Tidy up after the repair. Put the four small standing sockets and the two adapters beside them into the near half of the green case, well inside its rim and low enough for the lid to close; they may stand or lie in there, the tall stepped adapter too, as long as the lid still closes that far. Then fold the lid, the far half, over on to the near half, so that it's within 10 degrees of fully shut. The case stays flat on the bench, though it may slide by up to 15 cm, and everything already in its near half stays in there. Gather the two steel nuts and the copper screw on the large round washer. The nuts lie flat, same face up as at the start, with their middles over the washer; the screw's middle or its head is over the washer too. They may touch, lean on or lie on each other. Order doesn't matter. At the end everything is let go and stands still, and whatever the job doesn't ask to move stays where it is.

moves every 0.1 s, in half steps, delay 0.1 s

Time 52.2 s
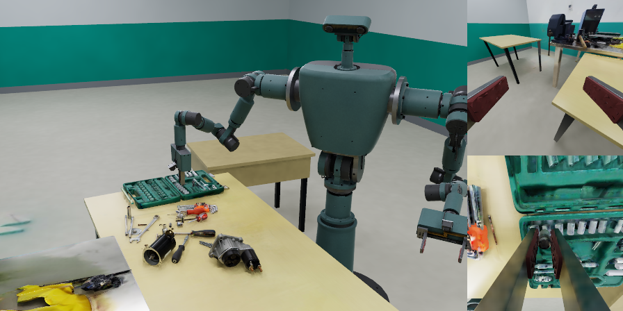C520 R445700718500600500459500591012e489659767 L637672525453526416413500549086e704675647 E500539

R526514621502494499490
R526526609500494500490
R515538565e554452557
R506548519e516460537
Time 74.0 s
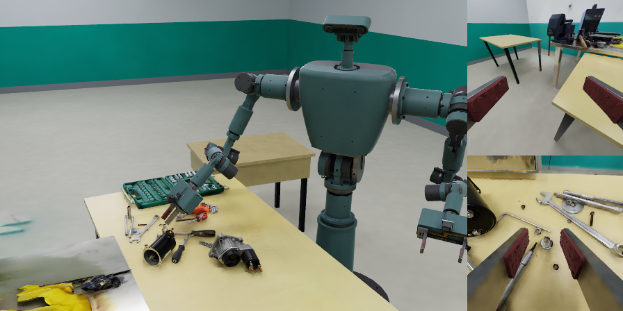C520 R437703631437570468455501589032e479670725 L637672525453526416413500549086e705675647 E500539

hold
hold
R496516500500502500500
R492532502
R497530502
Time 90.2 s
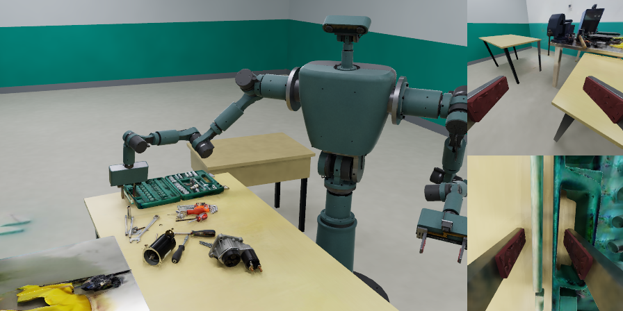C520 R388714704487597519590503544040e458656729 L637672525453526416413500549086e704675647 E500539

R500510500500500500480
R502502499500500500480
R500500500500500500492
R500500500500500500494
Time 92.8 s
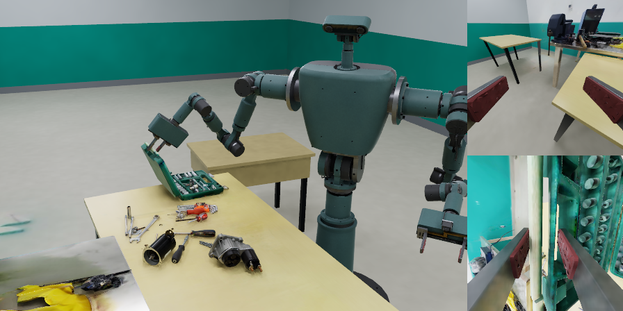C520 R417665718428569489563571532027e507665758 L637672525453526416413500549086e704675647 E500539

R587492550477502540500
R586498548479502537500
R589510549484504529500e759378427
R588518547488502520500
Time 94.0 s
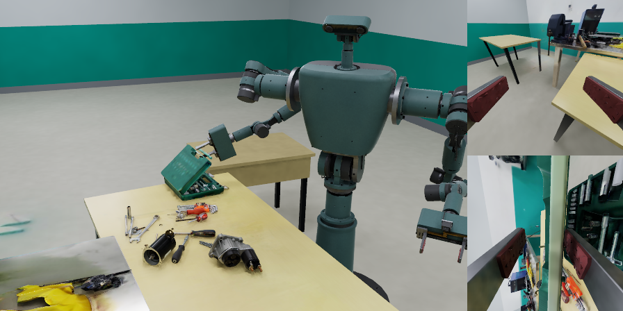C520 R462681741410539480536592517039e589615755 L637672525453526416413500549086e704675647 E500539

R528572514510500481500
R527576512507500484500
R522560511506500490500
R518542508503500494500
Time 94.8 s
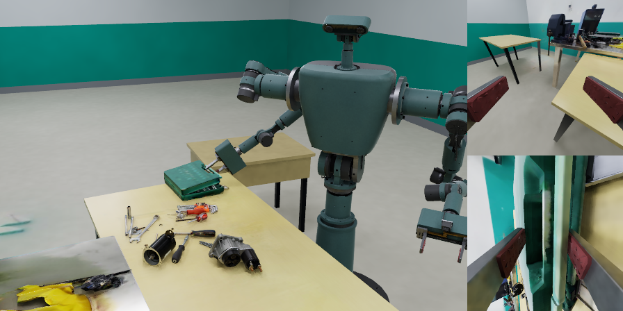C520 R472702746418555484551583525039e589617754 L637672525453526416413500549086e704675647 E500539

R513506507
R504502503
hold
hold
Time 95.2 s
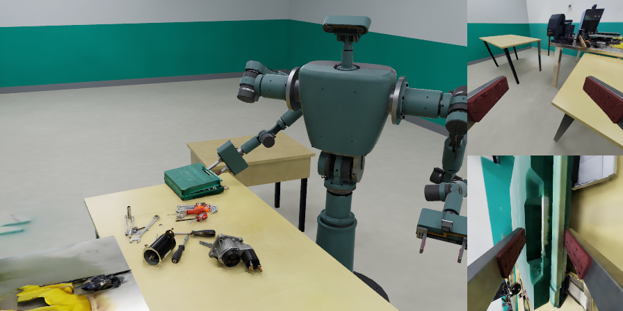C520 R474703747418556485551582525039e590615754 L637672525453526416413500549086e704675647 E500539

R509498504503498496500
R518498508503498494500
R533492518506500490500
R545484523508500489500
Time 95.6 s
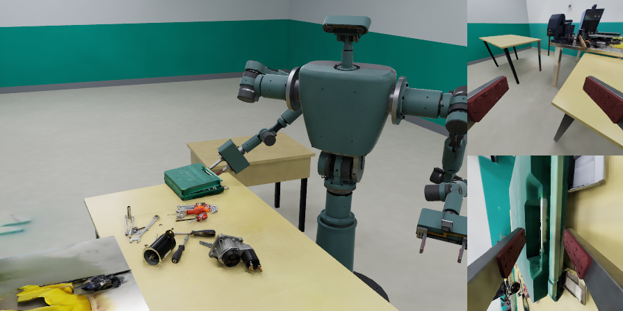C520 R477702749420559485554580527039e590609755 L637672525453526416413500549086e704675647 E500539

R543466524507500487500
R537452521507500487500
R525464511504500491500
R513476507503500494500
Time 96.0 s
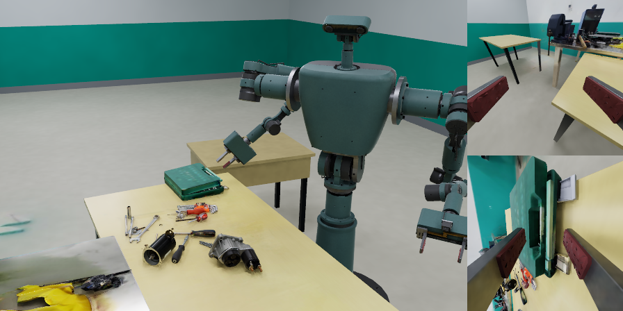C520 R485693753426566488560574531039e591597755 L637672525453526416413500549086e704675647 E500539

R506488503
hold
hold
hold
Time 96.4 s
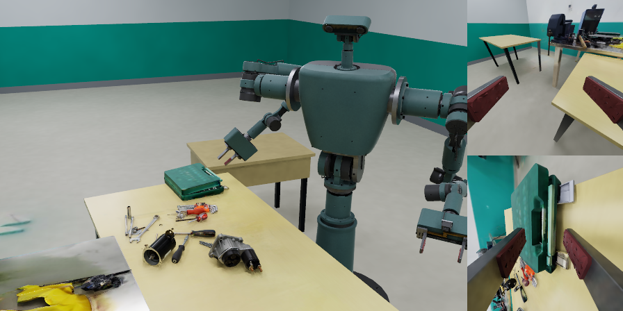C520 R485692753426566488561573531039e591593755 L637672525453526416413500549086e704675647 E500539

hold
hold
hold
hold
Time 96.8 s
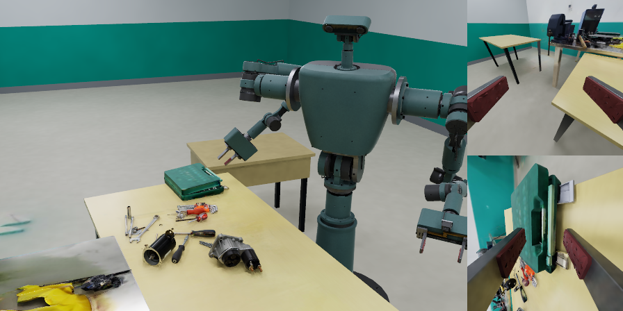C520 R485692753426567488561573531039e591593755 L637672525453526416413500549086e704675647 E500539

hold
hold
hold
hold
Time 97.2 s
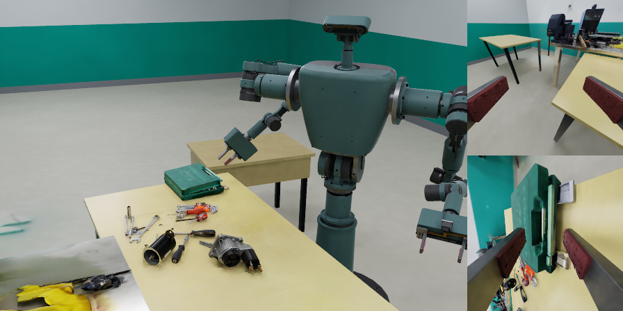C520 R485692753426567488561573531039e591593755 L637672525453526416413500549086e704675647 E500539

hold
hold
hold
hold
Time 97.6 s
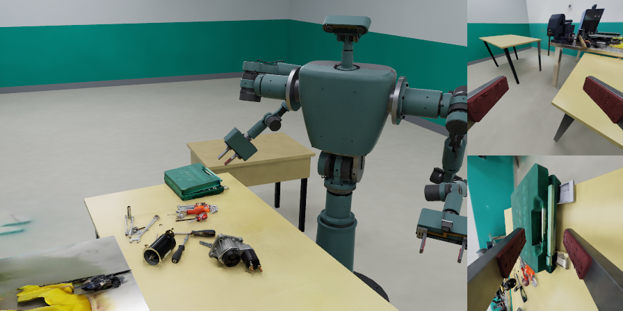C520 R485692753426567488561573531039e591593755 L637672525453526416413500549086e704675647 E500539

done
